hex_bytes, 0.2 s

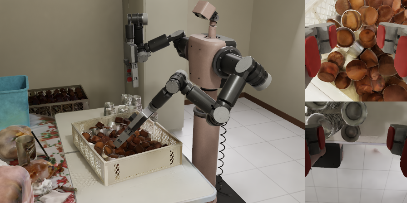R -134 669 2178, 2 100 0, -35 1 94, 106. L -149 741 1498, -56 75 35, 46 -7 89, 72. Camera 886, 0 34 94, 100 0 0

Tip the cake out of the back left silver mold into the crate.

8008008008008008000007CB79282C80880580C4FA
